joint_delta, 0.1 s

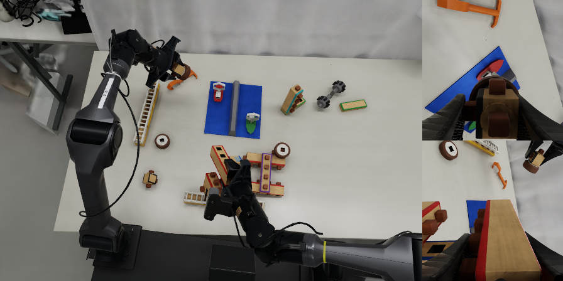R joints 86 81 -46 -73 52 35, 188 5 241, 78 37 -50, 57 -10 82, 43. L joints -2 124 -113 -28 64 -50, 515 194 194, 33 -42 -84, 74 -44 51, 42. Camera -38 35 950, 39 3 -92, 11 -99 2

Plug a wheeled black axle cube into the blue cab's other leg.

R515502500475544504457 L483457553448492446458
